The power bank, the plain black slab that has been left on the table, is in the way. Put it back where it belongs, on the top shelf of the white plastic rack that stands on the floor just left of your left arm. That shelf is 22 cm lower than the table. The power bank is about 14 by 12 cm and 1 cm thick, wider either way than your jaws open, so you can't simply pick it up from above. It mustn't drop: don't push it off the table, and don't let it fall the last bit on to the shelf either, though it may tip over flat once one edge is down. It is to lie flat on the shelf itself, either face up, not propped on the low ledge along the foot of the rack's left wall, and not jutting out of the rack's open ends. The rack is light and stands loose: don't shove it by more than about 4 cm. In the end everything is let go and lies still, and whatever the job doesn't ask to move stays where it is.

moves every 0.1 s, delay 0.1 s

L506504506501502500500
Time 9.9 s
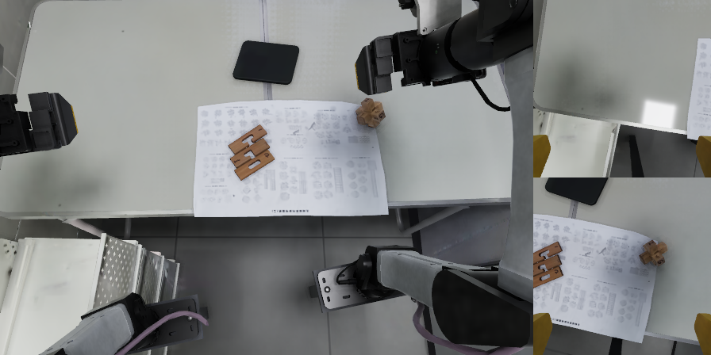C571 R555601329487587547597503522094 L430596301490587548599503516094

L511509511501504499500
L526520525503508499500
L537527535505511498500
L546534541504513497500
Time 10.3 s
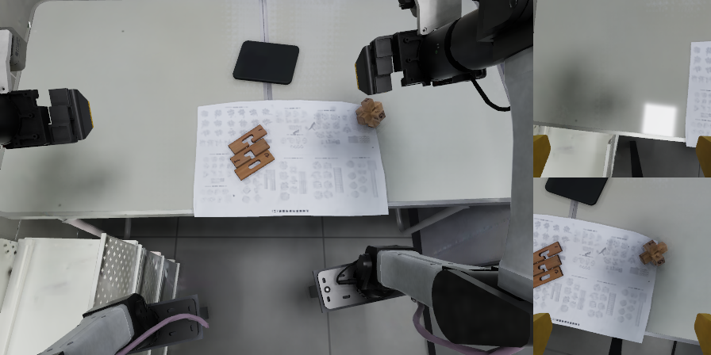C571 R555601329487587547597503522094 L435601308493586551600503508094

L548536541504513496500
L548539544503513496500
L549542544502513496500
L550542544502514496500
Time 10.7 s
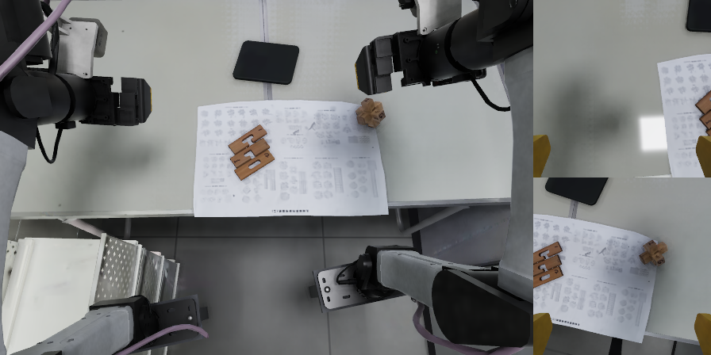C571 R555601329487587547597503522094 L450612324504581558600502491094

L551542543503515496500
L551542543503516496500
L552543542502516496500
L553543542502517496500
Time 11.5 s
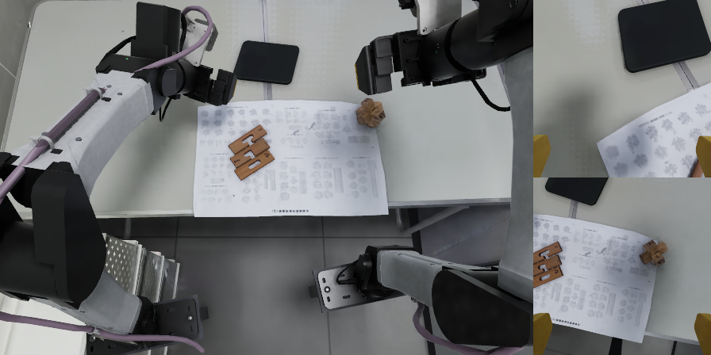C571 R555601329487587547597503522094 L480643356527575560591499460094

L558524552509521496500
L556525549509520496500
L555526547508520496500
L544518536507517497500
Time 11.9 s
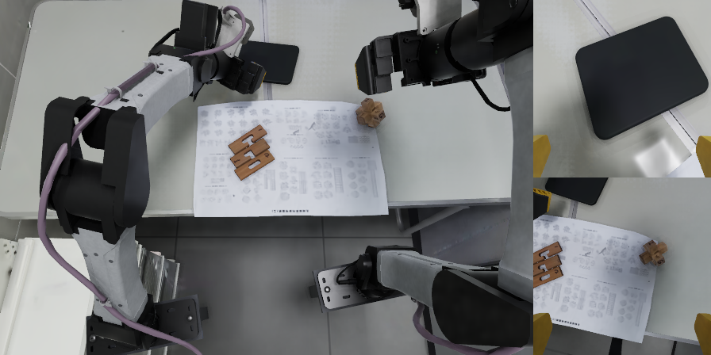C571 R555601329487587547597503522094 L496655373540571559583500444094

L535509527507514497500
L523497516506509497500
L516490510505506497500
L512490506504505498500
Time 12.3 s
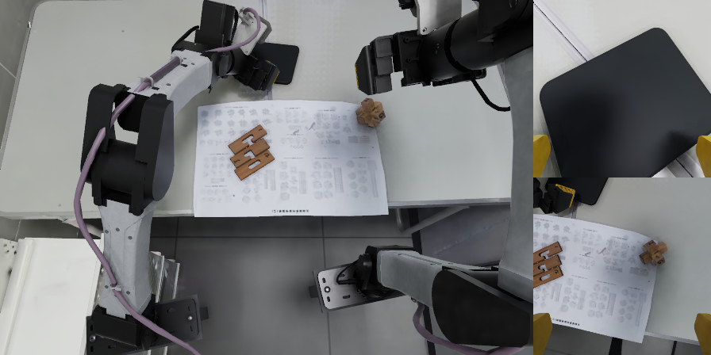C571 R555601329487587547597503522094 L503662380546568556577500436094

L511492505503504498500
L510493505503504498500
L510494504503504498500
L508496503502503499500
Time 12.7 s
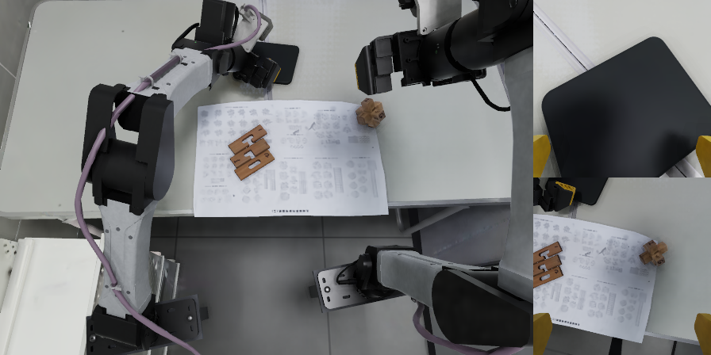C571 R555601329487587547597503522094 L504660381548567557576501435094

L505499501
L503500501
hold
hold
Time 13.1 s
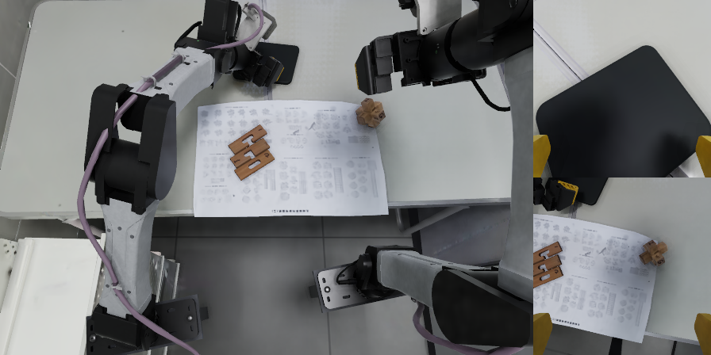C571 R555601329487587547597503522094 L506659382550566556574501433094

hold
hold
L504501504501500499500
L509502509
L523505519503501498500
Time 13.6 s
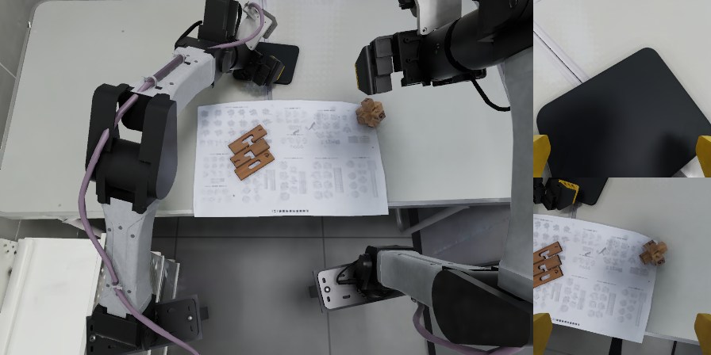C571 R555601329487587547597503522094 L506659383550565557574502433094

L533507526503501496500
L540511529503500496500
L540512530503499495500
L526514521501498496500
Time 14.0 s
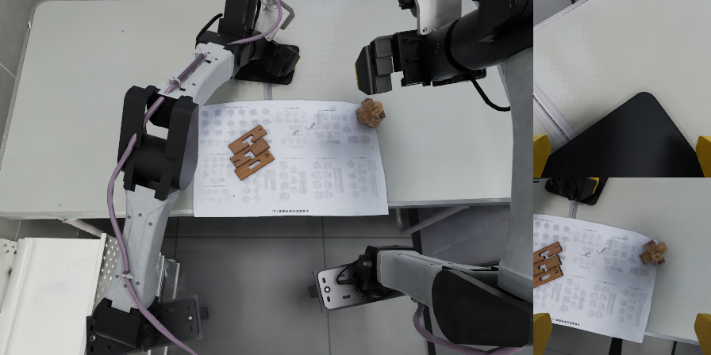C571 R555601329487587547597503522094 L518661393554559559571504430094

L511515513500497498500
L499515506499496499500
L495514505499496500500
L495512504499496500500
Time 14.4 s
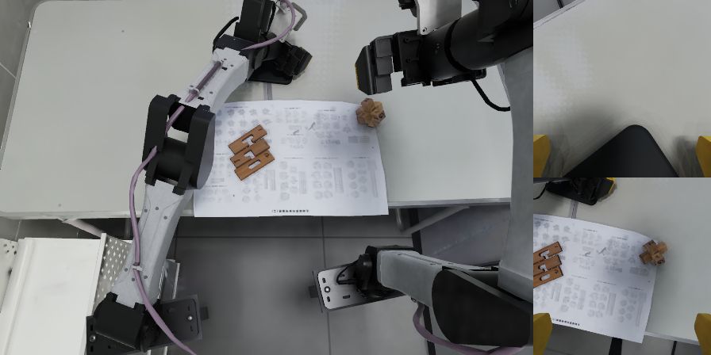C571 R555601329487587547597503522094 L524666396557557560571503429094

L494513502498497500500
L493510501498497501500
L492507500498497501500
L488506499497497502500
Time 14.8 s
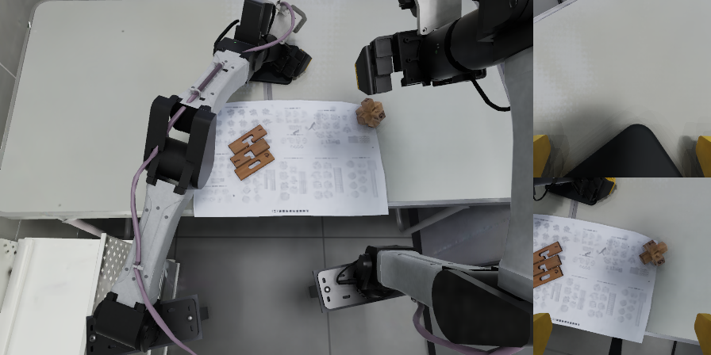C571 R555601329487587547597503522094 L524668397557557560571503430094

L485506497496497503500
L479506496495497503500
L475505495495497504500
L469502495495497504500
L462501495494497505500
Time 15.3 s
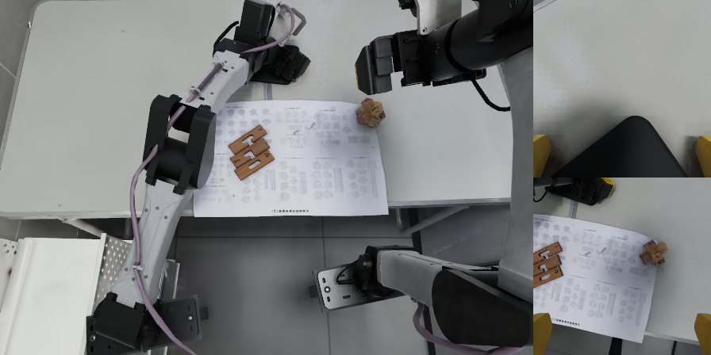C571 R555601329487587547597503522094 L523669395556559558570504429094

L455501495493496505500
L449502496493496506500
L445502497493496507500
L443503496493496508500
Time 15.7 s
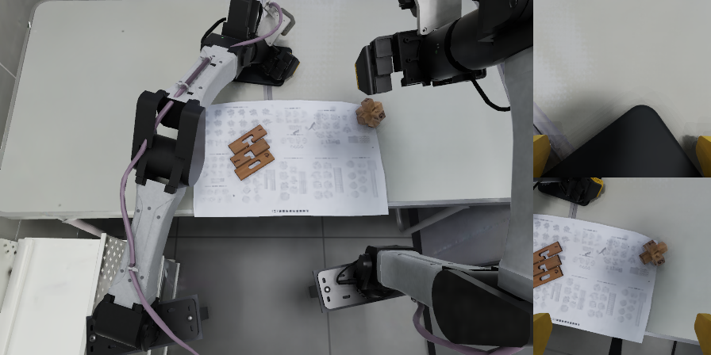C571 R555601329487587547597503522094 L516669394554564555570502429094

L442503496493496508500
L442503495493497509500
L443503494494497509500
L443503495495497509500
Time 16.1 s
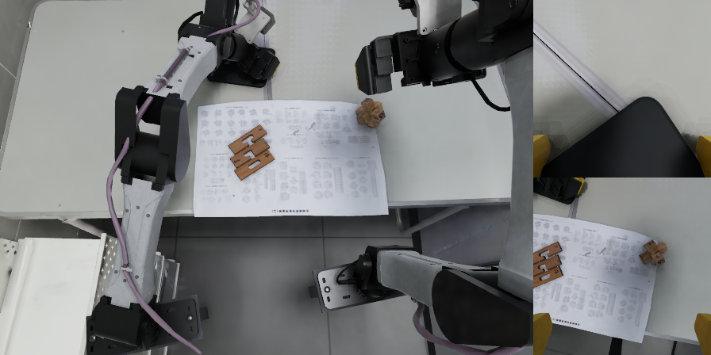C571 R555601329487587547597503522094 L504668392551570550570499428094

L443504495495496509500
L443504494494496510500
L450504495495496509500
L457504497497496509500
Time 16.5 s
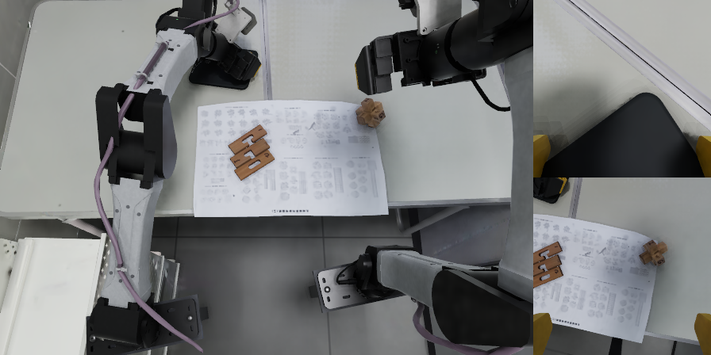C571 R555601329487587547597503522094 L493668390549575545570498428094

L467504499499496508500
L472504499499496508500
L474505499499496507500
L474505499498495507500
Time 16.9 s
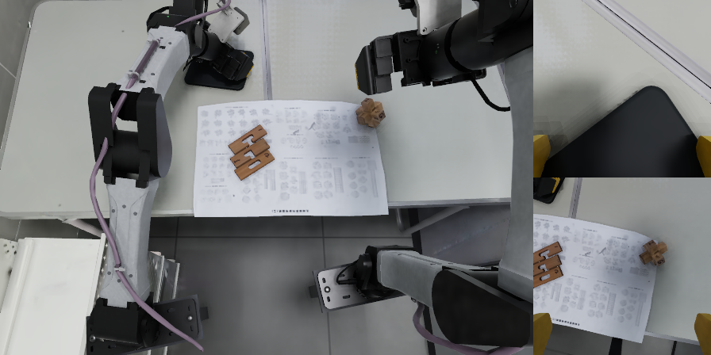C571 R555601329487587547597503522094 L490668390548575544569498428094

L475505499498495507500
L475505499498495507500
L478505500499496506500
L484505499499497505500
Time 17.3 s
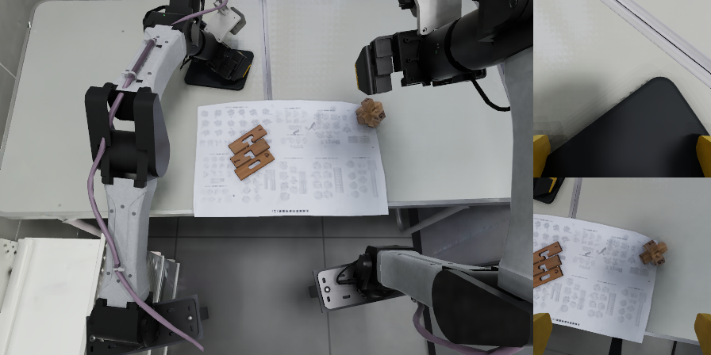C571 R555601329487587547597503522094 L486668390546577545570500429094

L491505498499498503500
L497506496
L499506496
L500506497
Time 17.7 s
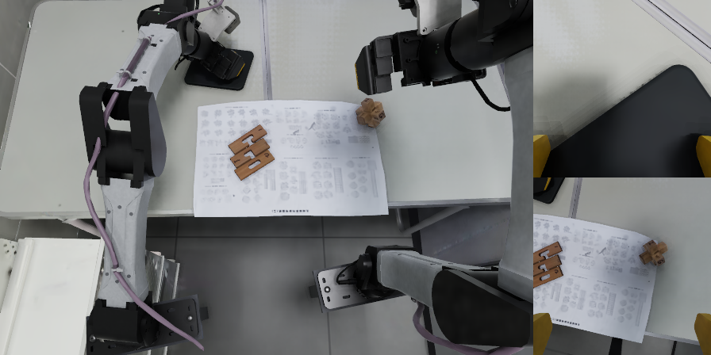C571 R555601329487587547597503522094 L483668390542578546572502430094

L501506498
L501506498
L501506498
L501506498
L501505498
L501505498
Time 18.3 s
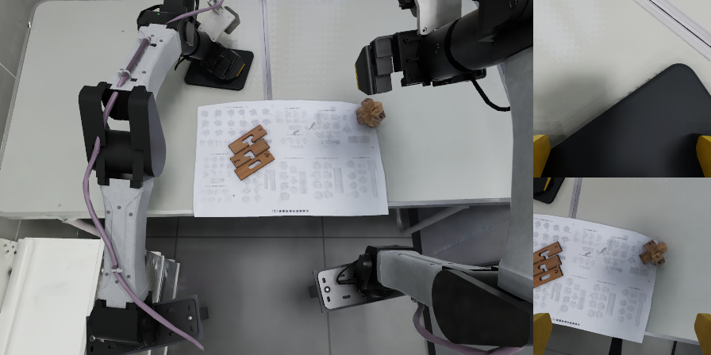C571 R555601329487587547597503522094 L483668390542578546572502431094

L501505498
L501505498
L501505498
L501505498
L501505498
L501502498
L501499498
L506494500
L512488502500499500500
L525487507502497499500
L538488513504496497500
L541488513505497496500
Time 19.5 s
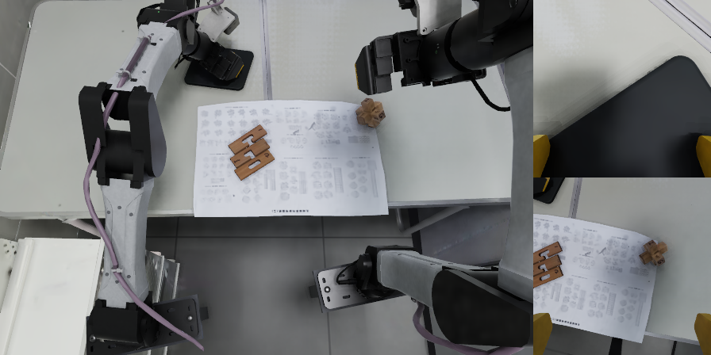C571 R555601329487587547597503522094 L483667389538581545574503433094

L540489511504498495500
L530490508503499494500
L522490507503500494500
L518490505503501495500
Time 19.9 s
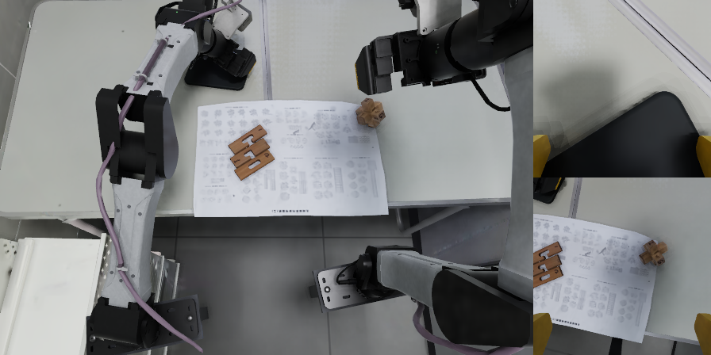C571 R555601329487587547597503522094 L489667391536580548576504435094

L518489505503501495500
L518490505503502495500
L518490505503502495500
L516490504503502495500
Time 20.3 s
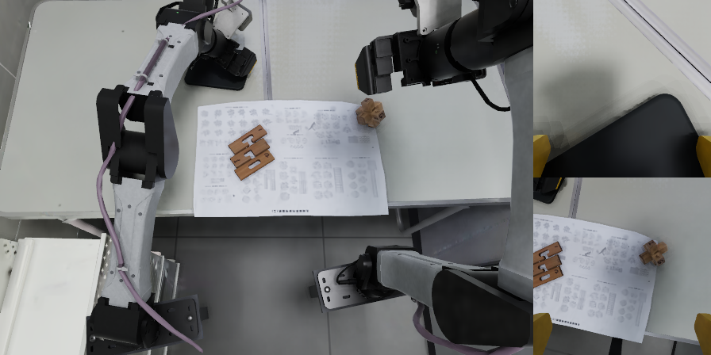C571 R555601329487587547597503522094 L490667392536580549577504436094

L513490503502502496500
L509490502501501497500
L504488502502501497500
L501488502502501498500
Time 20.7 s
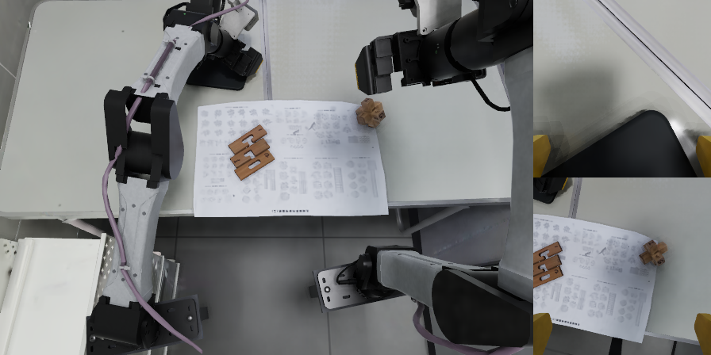C571 R555601329487587547597503522094 L493668392538579549576503435094

L500490501
L499491501
L498491502
L498492502
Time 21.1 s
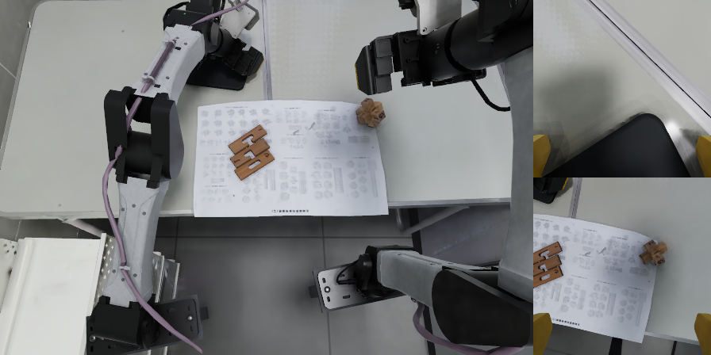C571 R555601329487587547597503522094 L494667392540578548576502435094

L499492502
L499492501
L499492501
L500492501
L500492501
L500493501
L500493501
L500493501
L500495501
hold
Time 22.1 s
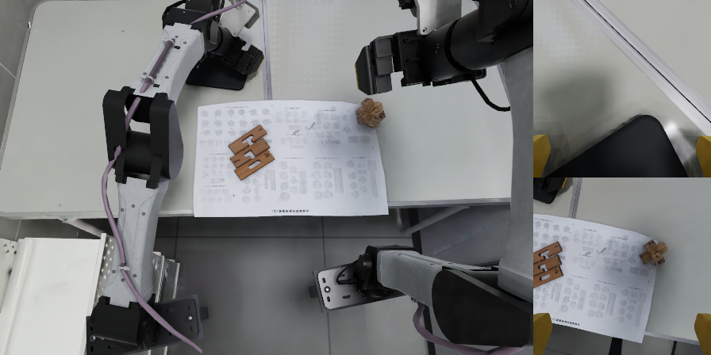C571 R555601329487587547597503522094 L494666392540577549576502435094

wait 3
L500504500
L500506500
L499512500
L499518500
L499521497
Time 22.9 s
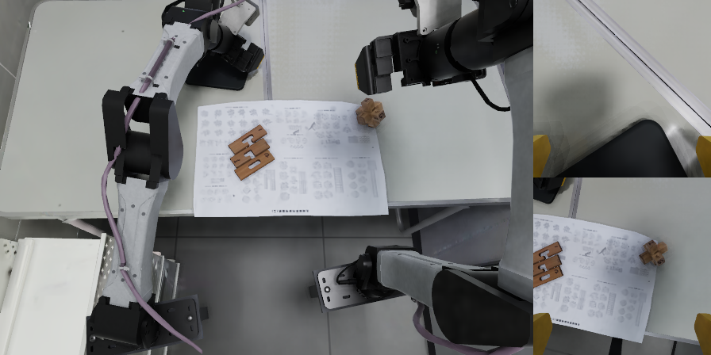C571 R555601329487587547597503522094 L494664394540576551576504435094

L499526493496499501500
L497523492495499501500
L496519492495499501500
L492516492495499502500
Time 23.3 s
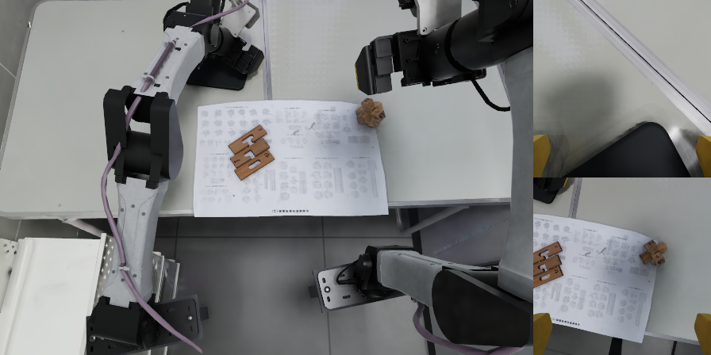C571 R555601329487587547597503522094 L494667394540576551576504435094

L489516490494499503500
L483515489494500503500
L477513491494499503500
L469511493495499504500
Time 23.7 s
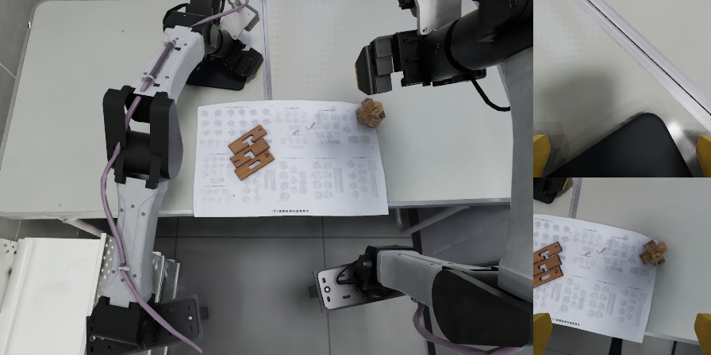C571 R555601329487587547597503522094 L493668392540578549575503434094

L465510493495499504500
L460511492495499504500
L456513491494499504500
L456514487493499505500
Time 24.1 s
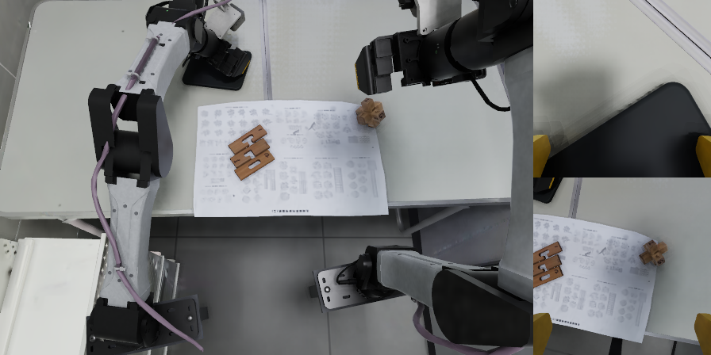C571 R555601329487587547597503522094 L483667391537581547576503435094

L458513485492500505500
L459513483492501505500
L459512484493501505500
L457512483493501506500
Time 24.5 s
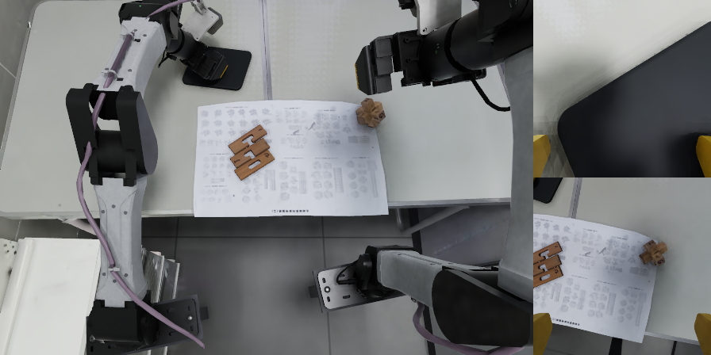C571 R555601329487587547597503522094 L471668387533585541576502435094

L457512480492500507500
L459512477491500508500
L460512475490500509500
L462512473489501509500
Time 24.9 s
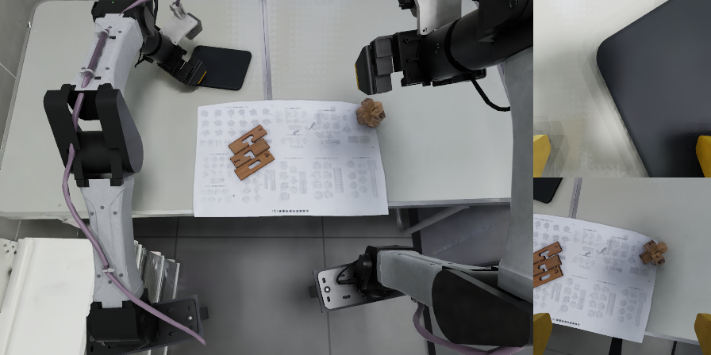C571 R555601329487587547597503522094 L459668382528589535576502435094

L461512472488501510500
L462511471488500511500
L463508472489500511500
L465505471490500512500
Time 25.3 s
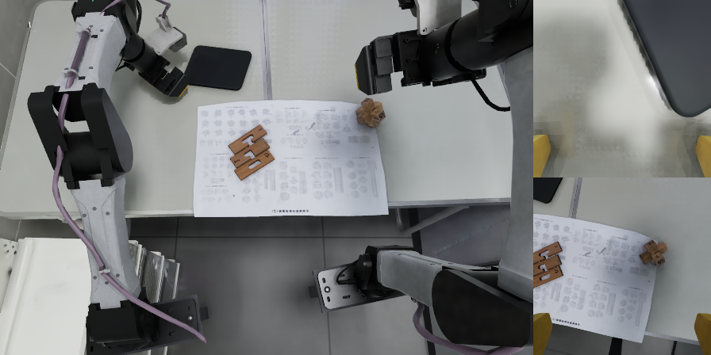C571 R555601329487587547597503522094 L448669373521595522575499434094

L466505468489500512500
L467509463489500510500
L468512461489500509500
L469513459492500506500
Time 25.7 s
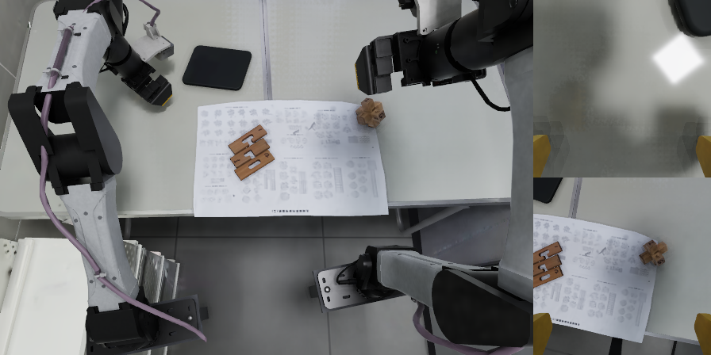C571 R555601329487587547597503522094 L440667364511598514575501434094

L471512460495500504500
L473510458496500502500
L475510457496500502500
L478511456496500501500
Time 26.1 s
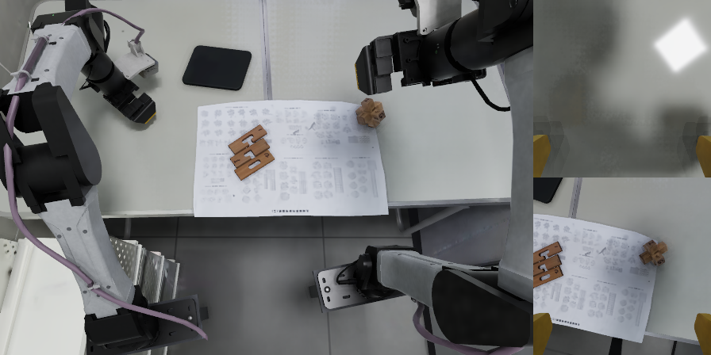C571 R555601329487587547597503522094 L432667353508599512575502434094

L479513455495500501500
L480513455495500500500
L481513455496500500500
L482513454496501500500
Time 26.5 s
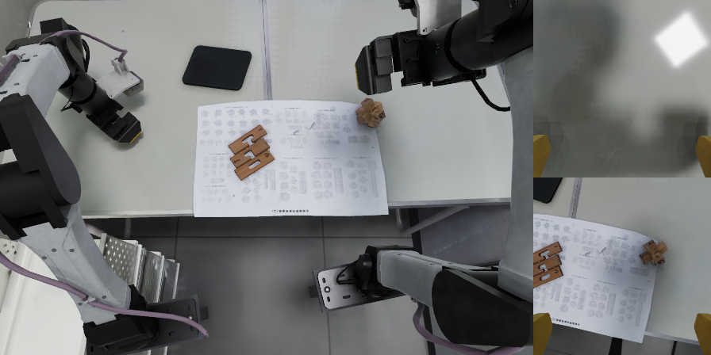C571 R555601329487587547597503522094 L426667341507599512576502435094

L483513454496501500500
L484513454496501499500
L485513454495501499500
L486513454495501499500
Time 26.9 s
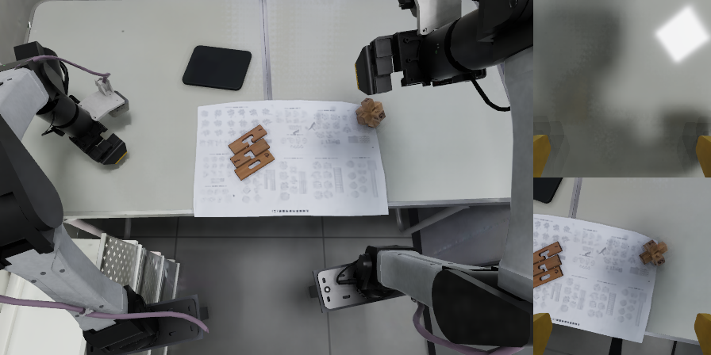C571 R555601329487587547597503522094 L420667329506599512576503435094

L487513455496501499500
L488513457496501499500
L489513459496501498500
L492514465496501498500
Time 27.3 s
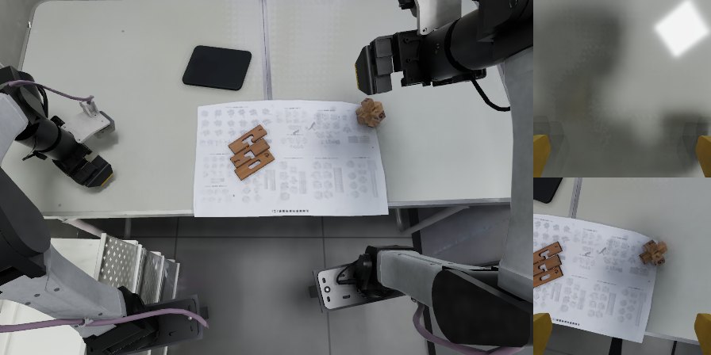C571 R555601329487587547597503522094 L415667317505599511576503435094

L495514469496501498500
L499514475496501498500
L501513479496501497500
L502513484497501497500
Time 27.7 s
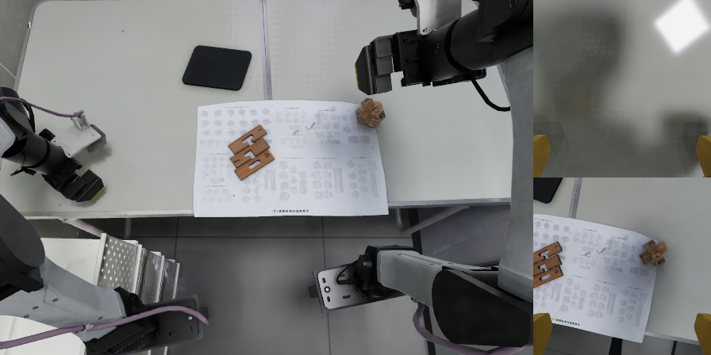C571 R555601329487587547597503522094 L412667310505599511575504434094

L503514486497500497500
L505514488496500497500
L506514488496499497500
L506513489496499497500
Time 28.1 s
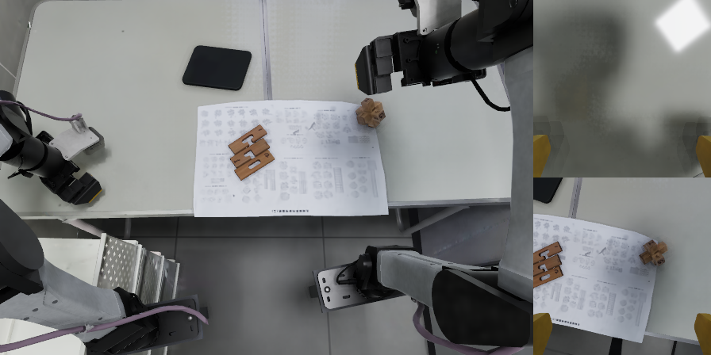C571 R555601329487587547597503522094 L411667310505599512575504434094

L505513489496499497500
L504511491497499497500
L503509494498499498500
L502507496
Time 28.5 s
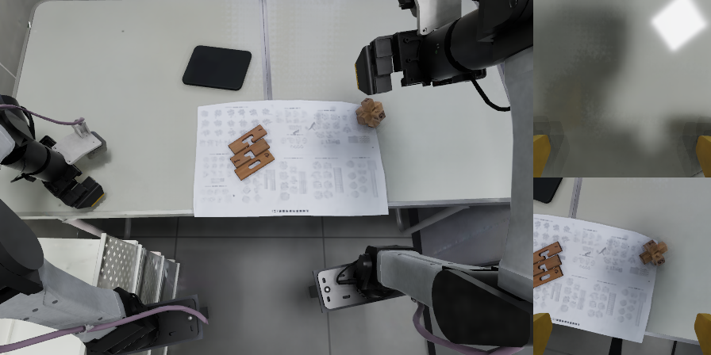C571 R555601329487587547597503522094 L412669307506599510575502434094

L501505498
L501503499
L500503499
L500503499
L500503499
L501502499
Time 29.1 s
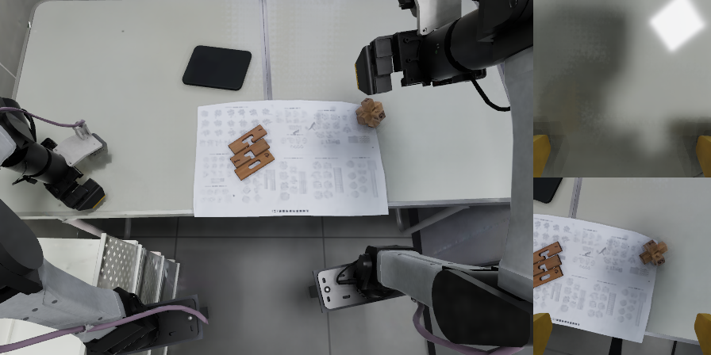C571 R555601329487587547597503522094 L412670307507599509575501434094

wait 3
L503495503
L506490506
L516478517502498499500
L523466528505497500500
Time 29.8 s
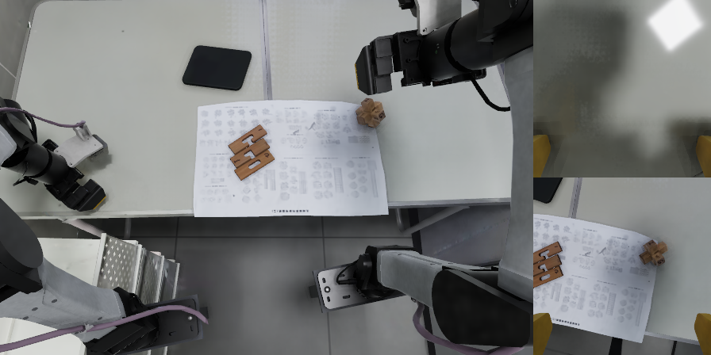C571 R555601329487587547597503522094 L413670306508599507576499435094

L537467550511495500500
L547473561514492500500
L556478565515489499500
L557481567515487498500
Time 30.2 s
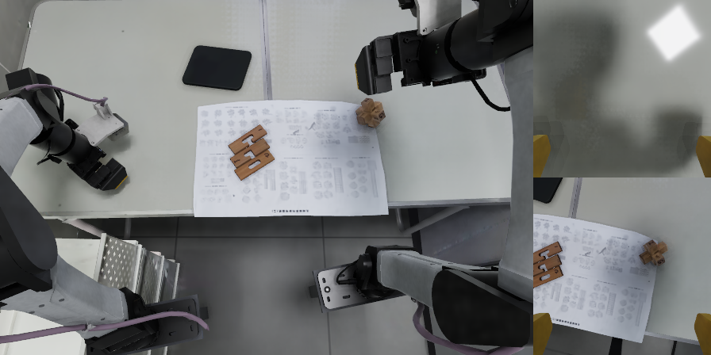C571 R555601329487587547597503522094 L426665319509599514576502436094

L557486565513485497500
L557490563512485496500
L558491562511485496500
L557489563512485497500
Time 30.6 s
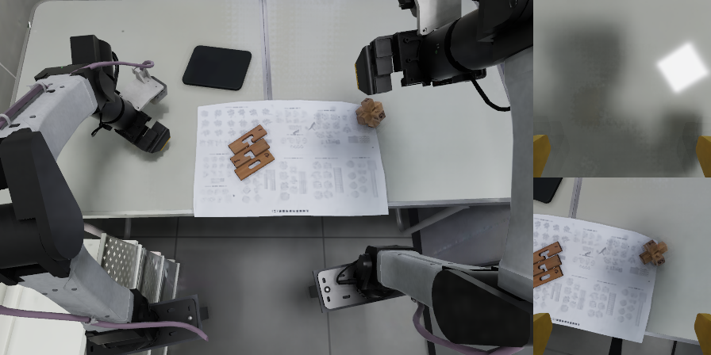C571 R555601329487587547597503522094 L445664339509595528582509443094

L556488564512485498500
L555488563513485498500
L554488564513485498500
L554488563513485498500
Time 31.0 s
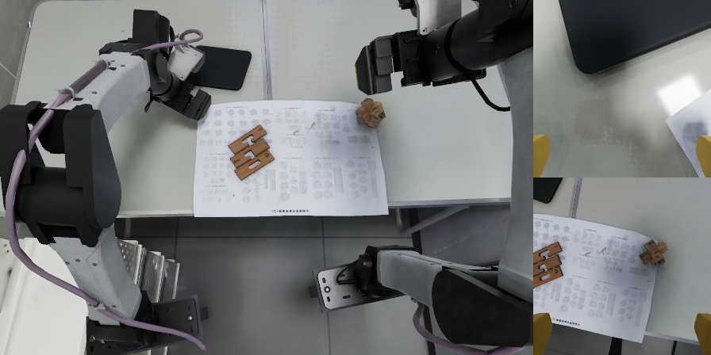C571 R555601329487587547597503522094 L464664359509591540587512452094

L555487564514485498500
L556486564514485498500
L549488556513486499500
L541492547511487499500
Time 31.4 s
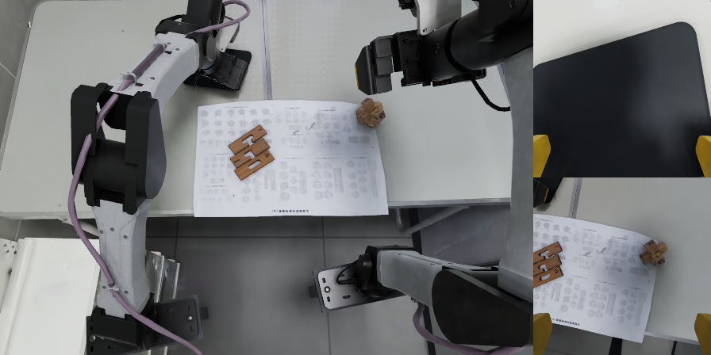C571 R555601329487587547597503522094 L483664380508586551592514463094

L522498529508490500500
L508503516506493501500
L501504509504495502500
L501505507504496502500
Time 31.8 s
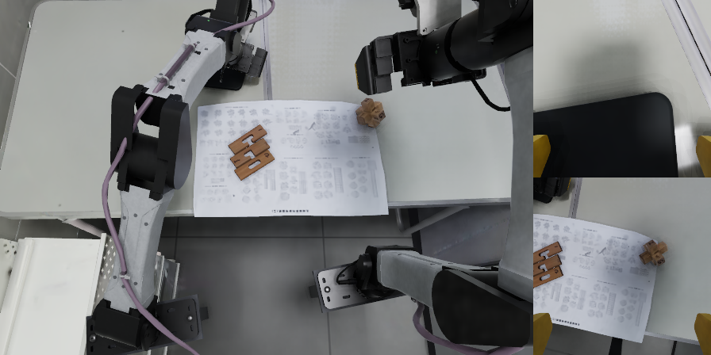C571 R555601329487587547597503522094 L491667388505583556594515470094

L500507504503497502500
L500507502501498502500
L499507499
L498504500
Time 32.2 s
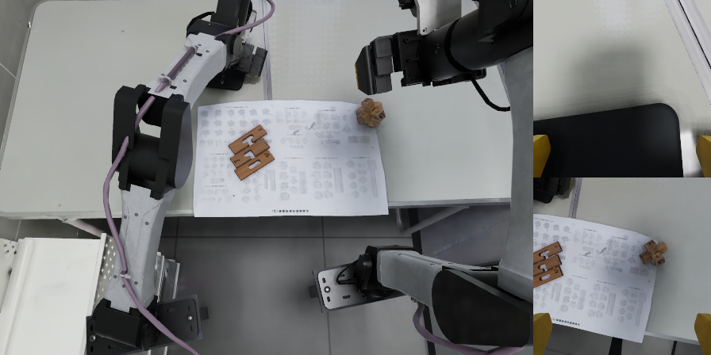C571 R555601329487587547597503522094 L491668390504581558595515472094

L496502501
L493502502
L491502502501497502500
L488501503501496502500
L483501503500494502500
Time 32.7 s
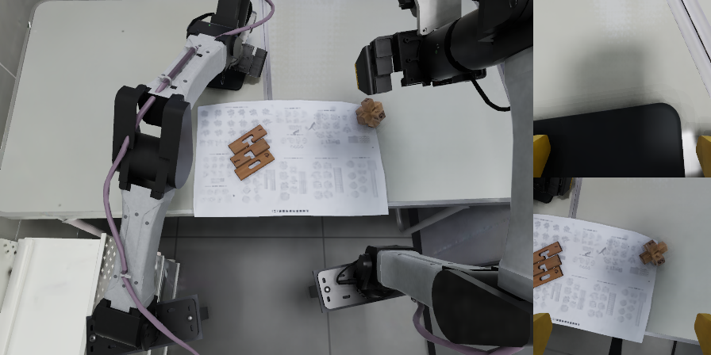C571 R555601329487587547597503522094 L491669390504581558595515472094

L479501503500492502500
L476500503500489502500
L474500503500488503500
L469500503500486503500
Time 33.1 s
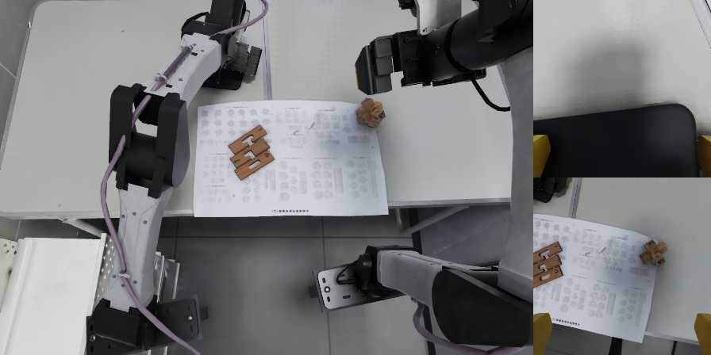C571 R555601329487587547597503522094 L487669390503581558596514476094

L464499503500484504500
L459500503500482504500
L456499502500481505500
L454499500500481505500
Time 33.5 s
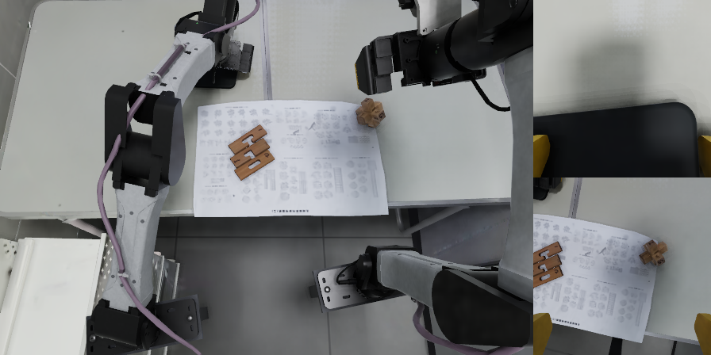C571 R555601329487587547597503522094 L482669391498582558598512486094

L454499499500481506500
L460499498500483506500
L466499496500486506500
L473499496500489506500
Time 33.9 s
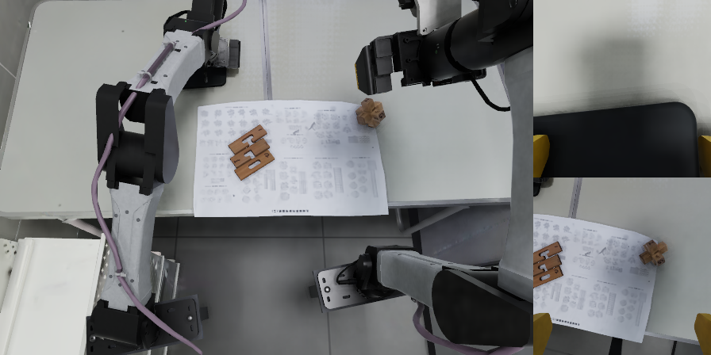C571 R555601329487587547597503522094 L474669392491581557599512499094

L478499496499492506500
L479499496499493506500
L480499496499494506500
L480499496499494506500
